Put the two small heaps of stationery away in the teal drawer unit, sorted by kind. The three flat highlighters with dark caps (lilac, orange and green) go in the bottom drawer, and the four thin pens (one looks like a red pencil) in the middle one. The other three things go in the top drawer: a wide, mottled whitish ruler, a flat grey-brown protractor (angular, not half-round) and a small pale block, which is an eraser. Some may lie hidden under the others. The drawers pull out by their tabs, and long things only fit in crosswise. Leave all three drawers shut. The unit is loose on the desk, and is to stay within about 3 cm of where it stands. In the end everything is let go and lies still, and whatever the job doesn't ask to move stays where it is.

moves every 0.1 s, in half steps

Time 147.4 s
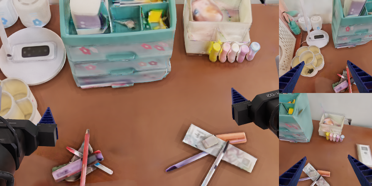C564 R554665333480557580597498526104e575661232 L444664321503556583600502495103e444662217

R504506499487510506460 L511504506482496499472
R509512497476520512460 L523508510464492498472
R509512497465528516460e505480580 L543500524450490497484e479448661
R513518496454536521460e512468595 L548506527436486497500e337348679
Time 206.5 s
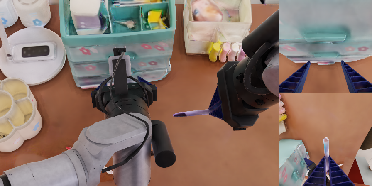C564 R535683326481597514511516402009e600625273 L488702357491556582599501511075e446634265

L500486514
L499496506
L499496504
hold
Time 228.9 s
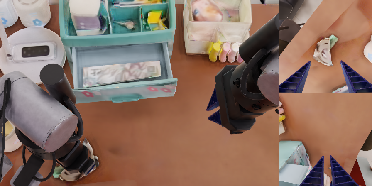C564 R534685326482597515510517402017e598629271 L463705308500600500422500562076e424638252

L506548501500502500506
L502554498
L501546494e500504498
L499534496e498498500
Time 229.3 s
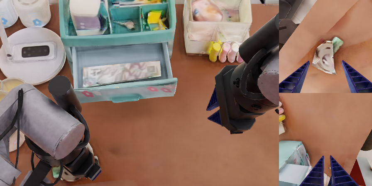C564 R534685326482597515510517402017e598629271 L464714308501600500422500563079e425640251

L496520499
L496512499
L498506500
L498504498
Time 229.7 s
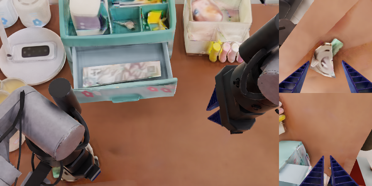C564 R534685326482597515510517402017e598629271 L463716308500600500422500563079e425639251

hold
hold
hold
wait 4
L500500500500500500460
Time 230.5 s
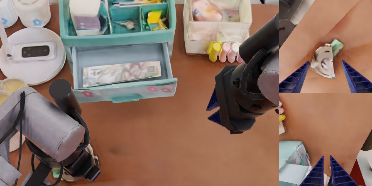C564 R534685326482597515510517402017e598629271 L463716307500600500422500563072e425640251

L500500500500500500460
L500500500500500500460
L500500500500500500460
L500500500500500500465
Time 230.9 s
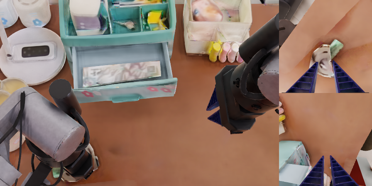C564 R534685326482597515510517402017e598629271 L463716307500600500422500563036e425639251

L500500500500500500466
L500500500500500500466
L500470500
L500440500
L501442508
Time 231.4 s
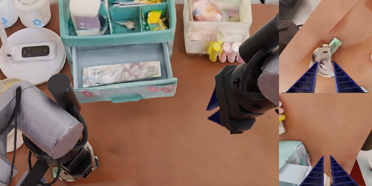C564 R534685326482597515510517402017e598629271 L463710307500600499422500563035e424638252

L501464506
L500484502
L499492504e493490505
L499496504e493490505
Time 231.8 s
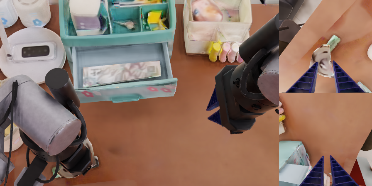C564 R534685326482597515510517402017e598629271 L463707307500600500422500563035e423636253

L500496502
L500498500
hold
hold
L508472491502508502490
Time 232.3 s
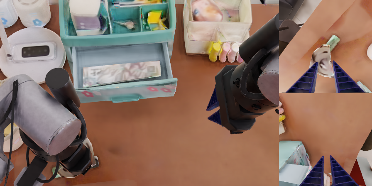C564 R534685326482597515510517402017e598629271 L463706307499600500423500564035e423635253

L517444483505516505490
L532416477509526506490
L538400468509532508490
L541392495510538510490e500434547
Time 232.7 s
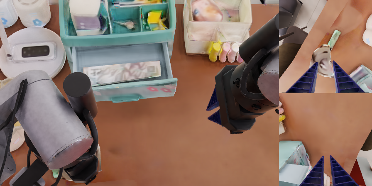C564 R534685326482597515510517402017e598629271 L470688302495600505437493577035e422630257

L543394522512542510490e512418561
L533418567512540510490
L526446596510536510490
L520464611509530510490
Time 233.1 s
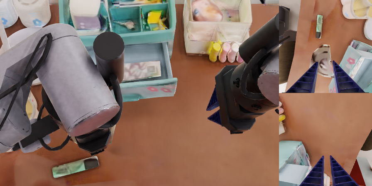C564 R534685326482597515510517402017e598629271 L476673316491598515463483591035e429616268

L519470615509528510490e555438544
L517470614509528510490e560436539
L515468616509528510490
L510504593507520507490
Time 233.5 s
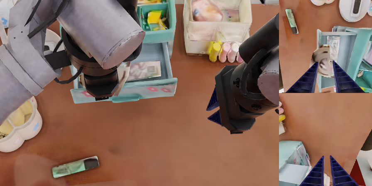C564 R534685326482597515510517402017e598629271 L481667340490597524486475596035e441606276

L502538573505512505490
L497556540499506504490
L495552519
L495538507
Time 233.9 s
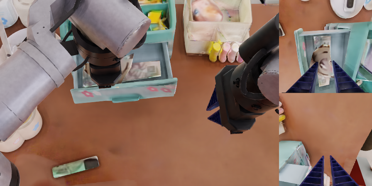C564 R534685326482597515510517402017e598629271 L481677348489596525490474596035e449607277

L494528501
L498514502
L498508500
hold
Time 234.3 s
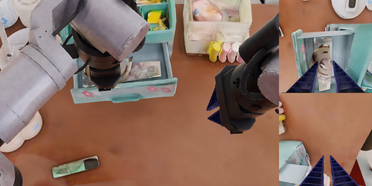C564 R534685326482597515510517402017e598629271 L481679348489596525490474596035e450609277

hold
L498502500500500500514
L498502500500500500506
hold
hold
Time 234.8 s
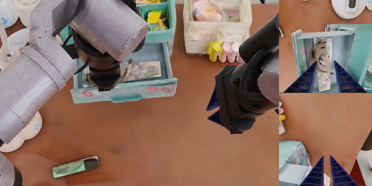C564 R534685326482597515510517402017e598629271 L481679348489596525490474596041e449609277

hold
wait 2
L501474492
L502446486
L510432477503512505500
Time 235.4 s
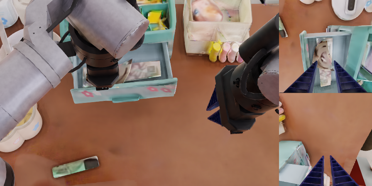C564 R534685326482597515510517402017e598629271 L480673345488596525492474596041e447607277

L514434468506524511500
L518464465509542520500
L518490467509556528500
L517504460509562532500
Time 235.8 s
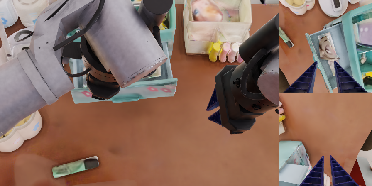C564 R534685326482597515510517402017e598629271 L483667338482592535528470591041e441604276

L517506460509562530500
L517508460509560530500
L517508460511560530500
L518514465509562530500
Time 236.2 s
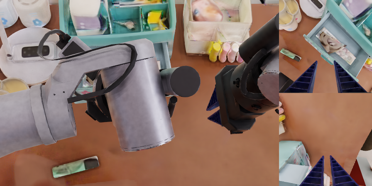C564 R534685326482597515510517402017e598629271 L486668331481584550571476566041e437604275

L517518470509560530500e488484498
L517524483511560530500e494488499
L517528493511562532500
L513530496508550526500
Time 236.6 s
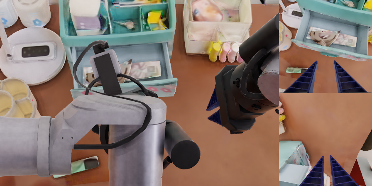C564 R534685326482597515510517402017e598629271 L490674328489577563596492527041e435603275

L510526500505538519500
L508516501504524513500
L506508501503514509500
L504502503501508504500
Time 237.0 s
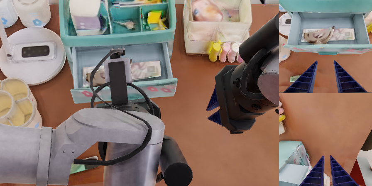C564 R534685326482597515510517402017e598629271 L491677328492575566599500511041e435603274

L504498501e498506498
L504496503
L504498501
hold
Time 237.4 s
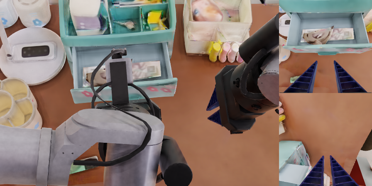C564 R534685326482597515510517402017e598629271 L491677328493574566599501510041e435604274

hold
hold
hold
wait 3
L498510524508500499534
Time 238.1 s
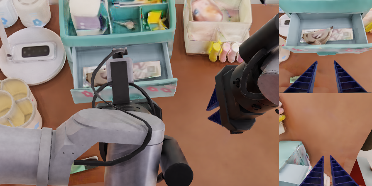C564 R534685326482597515510517402017e598629271 L492677329493573568599500510048e435604274

L496522548514500500534
L489524563518498503521
L487512579522498504500
L484506584522498504500
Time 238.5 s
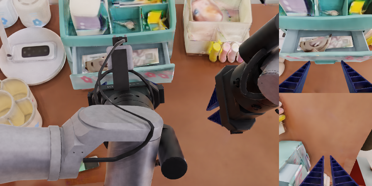C564 R534685326482597515510517402017e598629271 L491679344492562578599499510075e438609274

L484506584522498504500e515536496
L487506563512498502500e511530496
L489506541
L495500532
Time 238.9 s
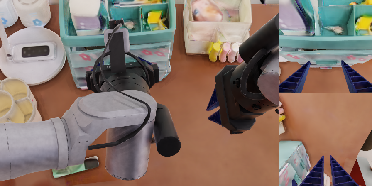C564 R534685326482597515510517402017e598629271 L488680356491556582599500511075e440613274

L496498526
L497498516
L498498510
L499498504
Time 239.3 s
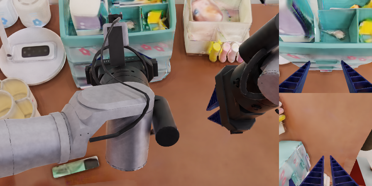C564 R534685326482597515510517402017e598629271 L488680359491557582599500511075e441613274

L499496504
L501524492
L501552482
L500594478
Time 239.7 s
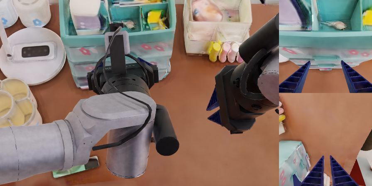C564 R534685326482597515510517402017e598629271 L489687357491556583599499511075e443617273

L499614482
L496622487e534582467
L493620495e543582463
L489590504
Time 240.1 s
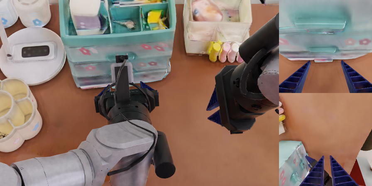C564 R534685326482597515510517402017e598629271 L490710355492556582599499510075e450631267

L487554516
L491528517
L493520507
L495510503
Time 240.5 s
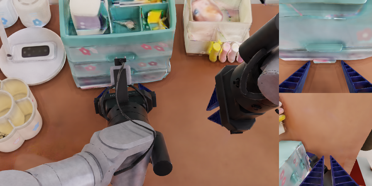C564 R534685326482597515510517402017e598629271 L488716358491556582599499511075e455635266

L498504502
hold
hold
hold
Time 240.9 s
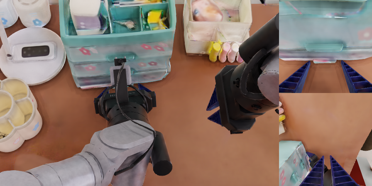C564 R534685326482597515510517402017e598629271 L488716358491556582599499511075e456635266

L498500500502500500465
L498500500502500500465
L500500498500500502479
L502500498500502500485
